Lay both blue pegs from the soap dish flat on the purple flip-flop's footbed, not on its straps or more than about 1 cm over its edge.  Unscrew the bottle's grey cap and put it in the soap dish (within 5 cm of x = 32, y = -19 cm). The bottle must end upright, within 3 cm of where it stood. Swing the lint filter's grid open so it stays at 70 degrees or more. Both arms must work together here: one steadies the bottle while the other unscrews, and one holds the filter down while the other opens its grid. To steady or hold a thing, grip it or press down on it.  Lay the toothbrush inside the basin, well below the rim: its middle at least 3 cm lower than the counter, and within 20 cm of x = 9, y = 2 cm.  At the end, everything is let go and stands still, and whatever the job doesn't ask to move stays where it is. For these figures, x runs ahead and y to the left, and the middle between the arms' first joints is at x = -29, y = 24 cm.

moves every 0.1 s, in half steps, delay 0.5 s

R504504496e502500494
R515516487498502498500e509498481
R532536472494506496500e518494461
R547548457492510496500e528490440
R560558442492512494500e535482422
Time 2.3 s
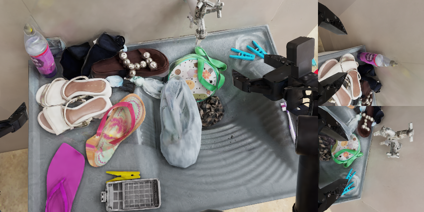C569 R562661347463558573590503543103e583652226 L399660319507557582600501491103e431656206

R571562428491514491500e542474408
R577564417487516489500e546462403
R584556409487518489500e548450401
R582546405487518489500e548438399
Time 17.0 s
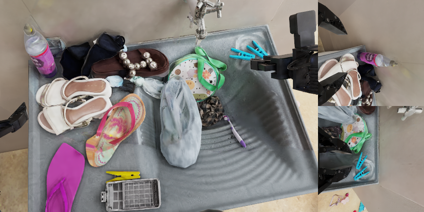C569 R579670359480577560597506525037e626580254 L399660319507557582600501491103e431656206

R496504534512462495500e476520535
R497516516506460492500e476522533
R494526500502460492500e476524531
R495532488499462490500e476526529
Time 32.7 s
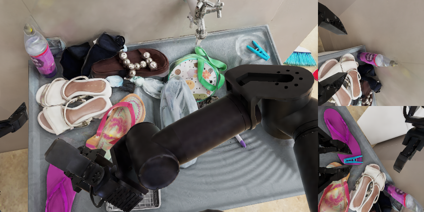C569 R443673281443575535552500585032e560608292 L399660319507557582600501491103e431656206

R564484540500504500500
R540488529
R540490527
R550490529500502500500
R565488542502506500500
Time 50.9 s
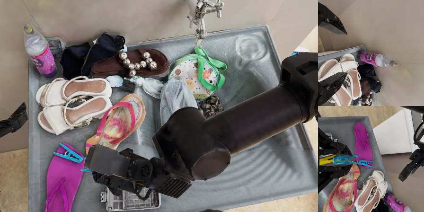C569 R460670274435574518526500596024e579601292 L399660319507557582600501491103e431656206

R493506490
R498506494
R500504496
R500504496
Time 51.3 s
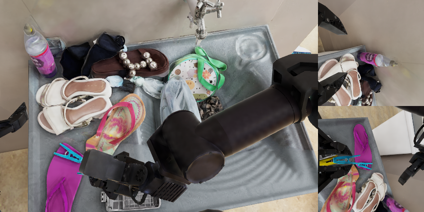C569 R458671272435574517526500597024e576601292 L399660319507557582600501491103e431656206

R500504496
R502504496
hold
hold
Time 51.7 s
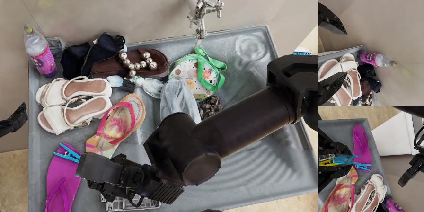C569 R457671271435574517525500597024e575602292 L399660319507557582600501491103e431656206

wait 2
R478506505500498500490
R453512511500496500490
R437514516
R431516518502496500490
R439514514
R441520516
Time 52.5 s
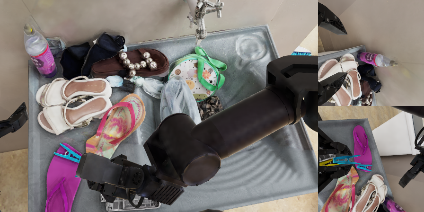C569 R456672271435574516525501597024e572603293 L399660319507557582600501491103e431656206

R437528516500498500490
R459520509
R480524507
R482534507
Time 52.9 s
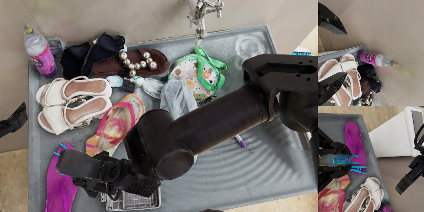C569 R443676274435574515522500597024e562604293 L399660319507557582600501491103e431656206

R488534501
R496526500e497526490
R498514500500500500514e502520492
R498504500498500500509
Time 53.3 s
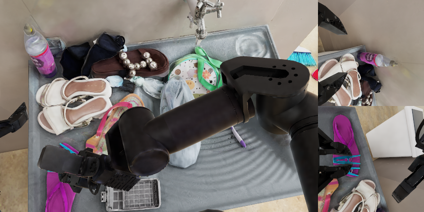C569 R434681276434574515522500598024e553607292 L399660319507557582600501491103e431656206

R498500502500500500507
hold
hold
hold
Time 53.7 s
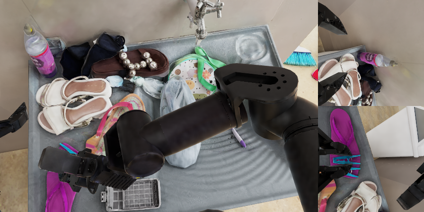C569 R433685276435574514521500598025e552609291 L399660319507557582600501491103e431656206

hold
R504480500
R508460499
R524440498
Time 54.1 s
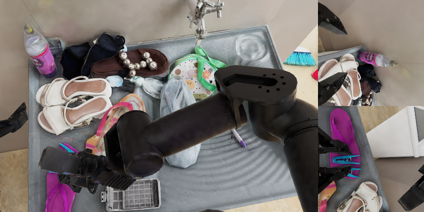C569 R433685276435574514521500598032e553609291 L399660319507557582600501491103e431656206

R540432495
R540444495
R530458496
R516480497
R506490500
hold
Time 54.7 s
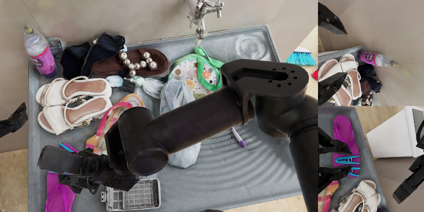C569 R439675275435575514522500598032e557606293 L399660319507557582600501491103e431656206

hold
hold
hold
hold
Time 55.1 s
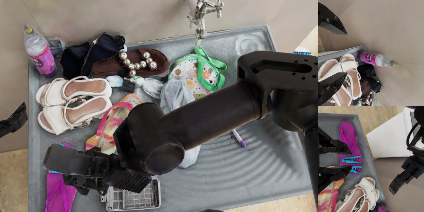C569 R442671274435574514521500598032e561603294 L399660319507557582600501491103e431656206

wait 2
R526500494500496504540
R555502487499492508540
R573508481500490506540
R576508477500490506535
R574506477499490508524
R549508483498494506514
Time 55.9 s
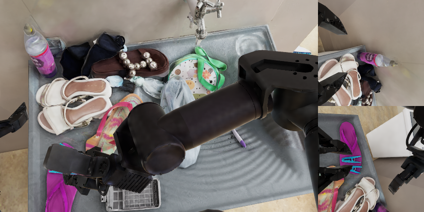C569 R445670274432572513519500598049e567603293 L399660319507557582600501491103e431656206

R549510481498496504505
R560510478500492506500
R576514475498490506500
R549512483498496504500
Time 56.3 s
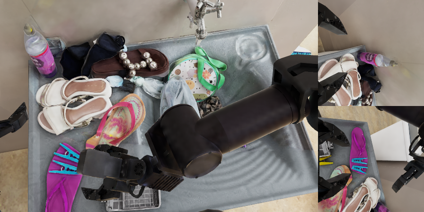C569 R457670271428569510512499599089e580602290 L399660319507557582600501491103e431656206

R547514483498496504500
R558512478500492506500
R574520477498494506500
R570520474498494506500
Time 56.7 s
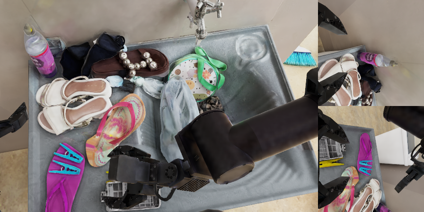C569 R468671268424565505506500600094e594602284 L399660319507557582600501491103e431656206

R564522476496494504500
R551518479496496504500
R541516485498498502500
R529514488
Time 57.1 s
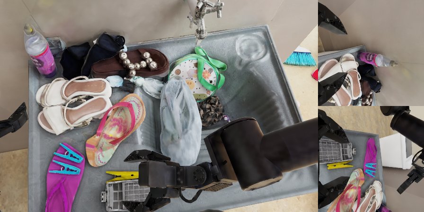C569 R479673265421561502502499600094e607600275 L399660319507557582600501491103e431656206

R523512491498498502500
R521510489
R522514493
R517508491498498500500
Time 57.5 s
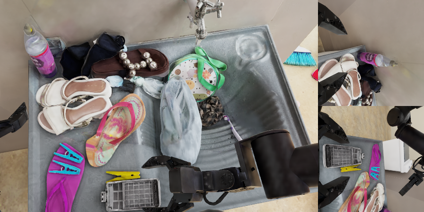C569 R489676261419559499498500600094e618598265 L399660319507557582600501491103e431656206

R514508493
R514508495500498502500
R516508493
R514510493
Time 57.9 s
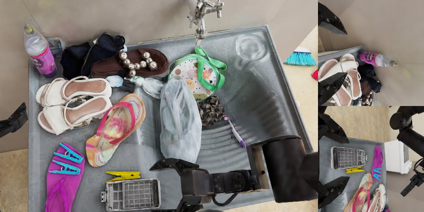C569 R493677260419558498497500600094e621597261 L399660319507557582600501491103e431656206

R506506494
R502504496
R502502498
R502502498
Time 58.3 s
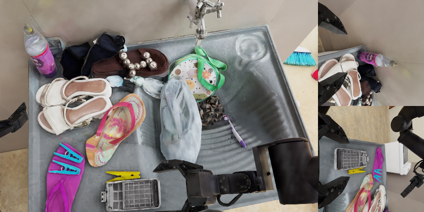C569 R496678259418557496495499600094e622596258 L399660319507557582600501491103e431656206

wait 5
R492514499 L500500500500500500460
R484526499 L500500500500500500460
R486522497 L500500500500500500460
R488518497 L500500500500500500460
R488516499 L500500500500500500474e486498493
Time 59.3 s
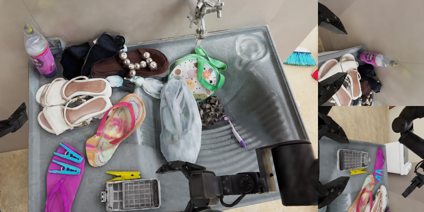C569 R497679258418557496495500600094e622597258 L399660319507557582600501491103e431656206

R488516499 L500500500500500500484e485496491
R490512501 L496500498500500502494
R494508502
R492506501
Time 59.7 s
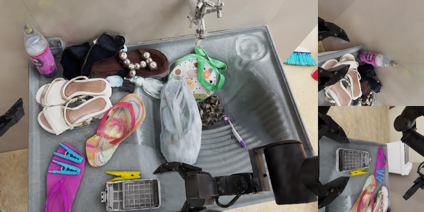C569 R494683258418557496495500600094e620599261 L399660319507557582600501491057e430655205

R490508501
R490510499
R492508499 Le484496493
R496504502500498500472 Le484496493
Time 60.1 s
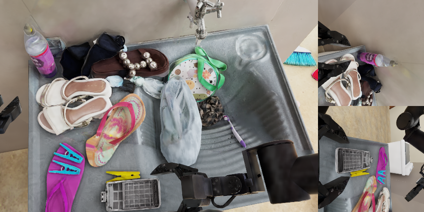C569 R493686258418557496495500600094e618602263 L399660319507557582600501491042e429655205

R498500502500498500472 L496500498
R498498504500500500476
R496496504502500500487
R496496504502500500487
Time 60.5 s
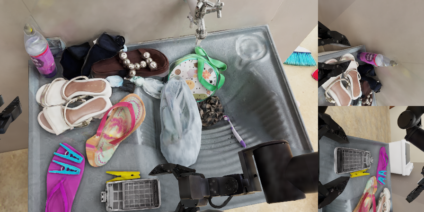C569 R491688258418557496495500600094e616603265 L400660320508557582600501490042e429655204

R498496502500500502487
hold
hold
hold
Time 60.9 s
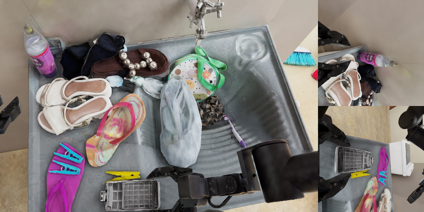C569 R491688258418558495495501600080e616603265 L399660319507557582600501490042e428655204

hold
Le496500500
L500500498500502502500e492498496
L500502496500504504500e487496491
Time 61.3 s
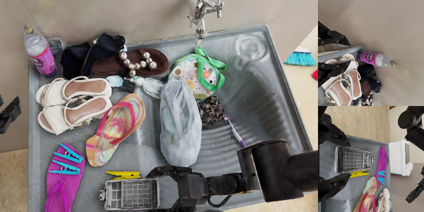C569 R491688258418557495495500600080e616603265 L399660319507557582600501490042e427655203

L500502496500506504500e481494485
L500504494498508506500e473492478
L501506492498510508500e468488474
L505506490499512508500e464486466
L507508486499512510500e460482461
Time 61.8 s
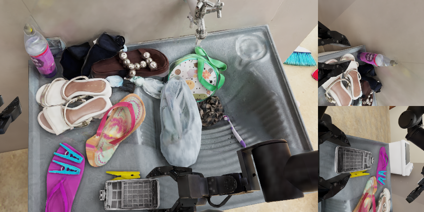C569 R491688258418557495495500600080e616603265 L400660319508557582599502489042e426654202

L511508485497514510500e454476459
L517508483498518508500e450470459
L521506483499518508500e446466459
L525508480498518506500e445460456
